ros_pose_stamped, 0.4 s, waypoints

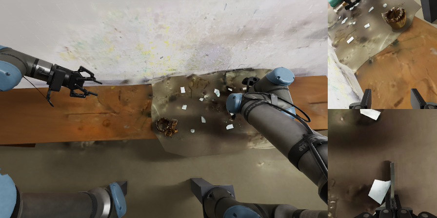R 485 -477 22, 0 0 -100, -23 -97 1, 5. L 546 259 181, -6 -73 -68, -78 47 -43, 55. Camera 240 -38 736, 33 -2 -95, -4 -100 1
right_pose: {position: {x: 0.4848, y: -0.4771, z: 0.0223}, orientation: {x: 0.993, y: -0.116, z: -0.002, w: 0.002}}
right_gripper: {position: 0.0048}
left_pose: {position: {x: 0.5456, y: 0.2586, z: 0.1811}, orientation: {x: 0.384, y: -0.833, z: 0.347, w: 0.197}}
left_gripper: {position: 0.0555}

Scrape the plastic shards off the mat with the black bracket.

right_pose: {position: {x: 0.4905, y: -0.4517, z: 0.0232}, orientation: {x: 0.994, y: -0.111, z: -0.002, w: 0.002}}
right_gripper: {position: 0.0001}
left_gripper: {position: 0.0563}
